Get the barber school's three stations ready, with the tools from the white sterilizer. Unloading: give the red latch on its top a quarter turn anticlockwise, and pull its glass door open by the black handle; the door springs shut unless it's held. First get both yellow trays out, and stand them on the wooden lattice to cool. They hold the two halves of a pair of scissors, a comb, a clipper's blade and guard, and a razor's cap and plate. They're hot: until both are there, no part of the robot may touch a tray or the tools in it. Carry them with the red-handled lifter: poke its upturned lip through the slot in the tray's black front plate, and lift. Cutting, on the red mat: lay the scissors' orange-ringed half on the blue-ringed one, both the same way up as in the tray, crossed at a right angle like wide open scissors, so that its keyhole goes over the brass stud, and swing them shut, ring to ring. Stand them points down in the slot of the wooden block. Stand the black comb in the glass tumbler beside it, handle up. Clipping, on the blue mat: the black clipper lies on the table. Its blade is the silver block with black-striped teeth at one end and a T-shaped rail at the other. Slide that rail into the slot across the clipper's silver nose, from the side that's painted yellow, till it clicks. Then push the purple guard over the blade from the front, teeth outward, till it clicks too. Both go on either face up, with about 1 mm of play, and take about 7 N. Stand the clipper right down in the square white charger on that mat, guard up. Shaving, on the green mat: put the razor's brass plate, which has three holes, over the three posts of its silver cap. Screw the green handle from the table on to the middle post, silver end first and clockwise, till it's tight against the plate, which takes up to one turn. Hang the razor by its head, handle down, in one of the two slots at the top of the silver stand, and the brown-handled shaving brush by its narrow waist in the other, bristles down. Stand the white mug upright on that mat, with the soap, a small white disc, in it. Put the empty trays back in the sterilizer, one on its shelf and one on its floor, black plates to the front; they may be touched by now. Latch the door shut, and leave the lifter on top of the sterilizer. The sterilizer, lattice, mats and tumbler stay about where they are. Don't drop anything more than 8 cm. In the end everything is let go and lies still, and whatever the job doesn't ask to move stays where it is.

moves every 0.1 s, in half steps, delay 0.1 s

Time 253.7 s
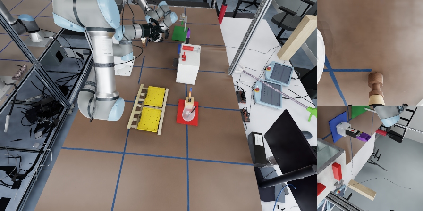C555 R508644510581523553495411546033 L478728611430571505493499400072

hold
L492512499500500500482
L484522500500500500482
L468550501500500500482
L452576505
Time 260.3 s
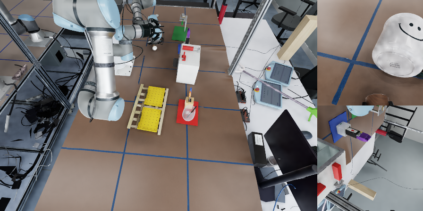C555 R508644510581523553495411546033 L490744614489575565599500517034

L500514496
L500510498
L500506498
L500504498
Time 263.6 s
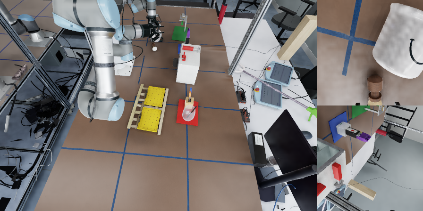C555 R508644510581523553495411546033 L490725617506595468599500517052

hold
hold
hold
hold
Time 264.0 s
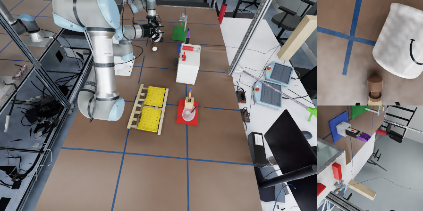C555 R508644510581523553495411546033 L490725618506594467599500517052

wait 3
L500512500
L500526498
L499558494
L499586488
L500596484
L502600480
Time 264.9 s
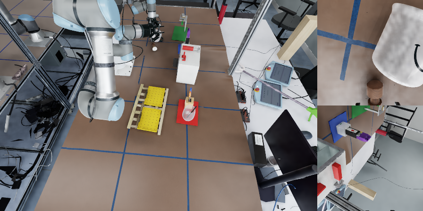C555 R508644510581523553495411546033 L490731618506595468598500517052

L502586480
L502572478
L500552482
L500538484
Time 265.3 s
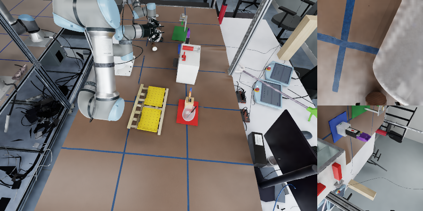C555 R508644510581523553495411546033 L490742616506595468598500517052

L501526486
L501520488
L499512492
L499508494
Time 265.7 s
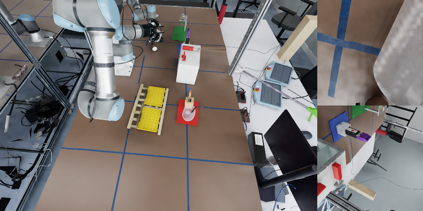C555 R508644510581523553495411546033 L490745615506595468598500517052

L499504494
L499502494
L499500494
L499500494
L498500496
L498500496
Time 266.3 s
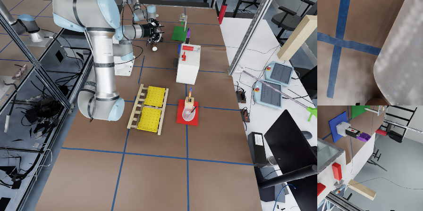C555 R508644510581523553495411546033 L490746614506594468598500517052

hold
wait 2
L500498498500498500460
L500498498500498500460
L500498500500498500460
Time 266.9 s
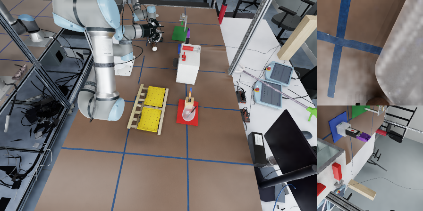C555 R508644510581523553495411546033 L490746614506594468598500518051

hold
L500498500500500500463
L500500500500500500466
L500500502500500500466
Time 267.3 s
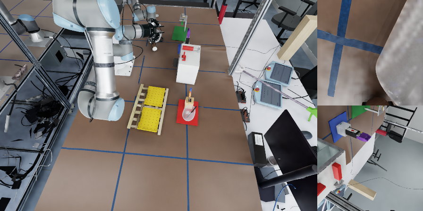C555 R508644510581523553495411546033 L490746614506594468598500518034

L500486502500500500466
L500472502
L513438509505504493490
L524408518511508487490
L551384533523518472490
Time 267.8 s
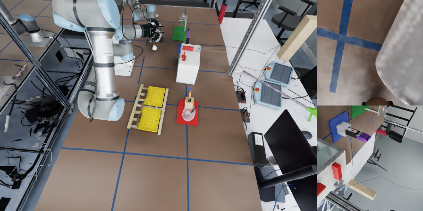C555 R508644510581523553495411546033 L490743614506594468598499518034

L577366549534528459490
L601356567547538447490
L618350581558544438490
L628356596568548435490
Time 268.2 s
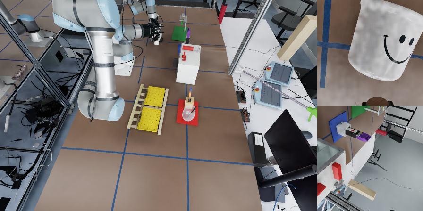C555 R508644510581523553495411546033 L500726619521596480598479504034

L633362610576550435490
L634378620584552436490
L633392628591550439490
L627410637597548445490
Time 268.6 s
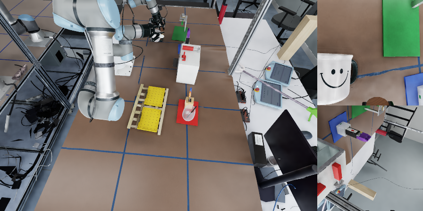C555 R508644510581523553495411546033 L514713630542591500588459478034

L624424641604544448490
L616448648608540456490
L613466652611536459490
L605488653611530465490
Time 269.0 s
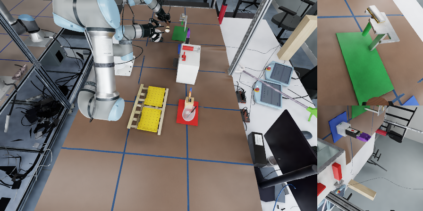C555 R508644510581523553495411546033 L529704647563573525571457445034

L597506652610524470490
L581514635596518475490
L568520620584514480490
L551520596567510486490
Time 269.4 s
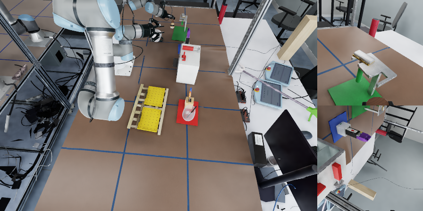C555 R508644510581523553495411546033 L541704665576548545560478423034

L541518576553506489490
L529516555539504492490
L522512542529504493490
L515508529520502496490
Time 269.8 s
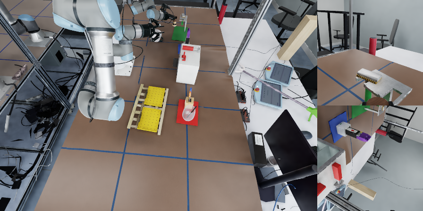C555 R508644510581523553495411546033 L547706675579532552556494417034

L510506521514502497490
L505504514510500499490
L503502508
L503500506
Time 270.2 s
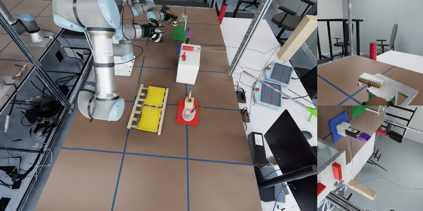C555 R508644510581523553495411546033 L548707678580527553555498417034

hold
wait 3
L508500501
L516500498
L530500495
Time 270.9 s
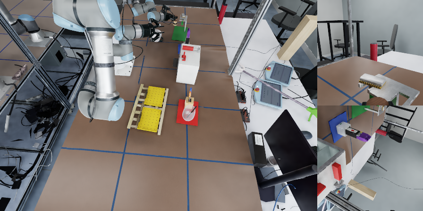C555 R508644510581523553495411546033 L549707678580526554556500417034

L541500492
L549500491
L553500491
L555500489
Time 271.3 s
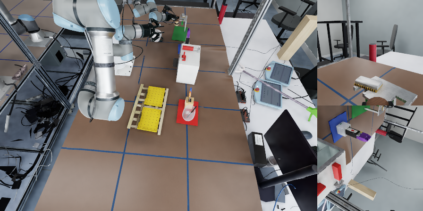C555 R508644510581523553495411546033 L553707678580526554556500417034

L557500489
L555500489
L553500489
L541504492
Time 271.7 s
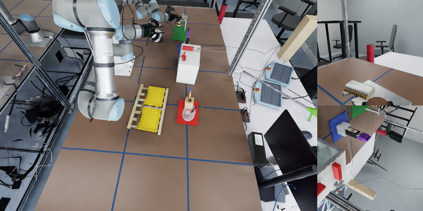C555 R508644510581523553495411546033 L560707676580526554556500417034

L530510495
L518512496
L510512497
L504510498
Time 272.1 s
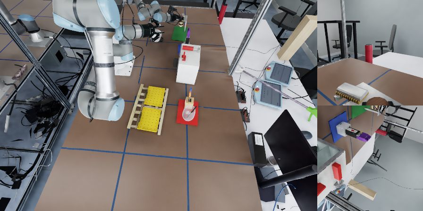C555 R508644510581523553495411546033 L564707676580526554556500417034

L502506500
hold
hold
hold
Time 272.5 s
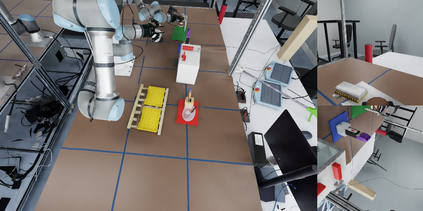C555 R508644510581523553495411546033 L564708676580526554556500417034

hold
L500502498498500500514
L498500498498500500510
L498500500500500500510
L498500500500500500510
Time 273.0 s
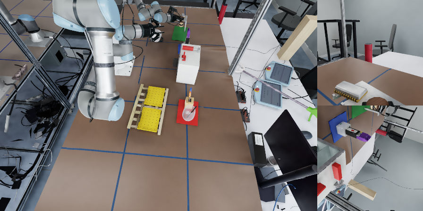C555 R508644510581523553495411546033 L564708676580527554556500417036

L487496493500500500506
L476492484
L449484467496500498500
L423478451494500499500
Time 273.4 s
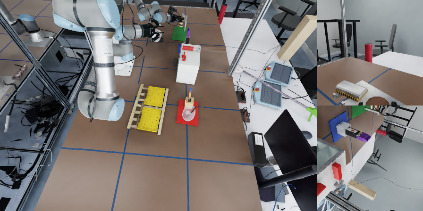C555 R508644510581523553495411546033 L563708675580527554556499417043

L419482453471496495500
L424488459451494491500
L435500472420490485500
L442510481396486482500
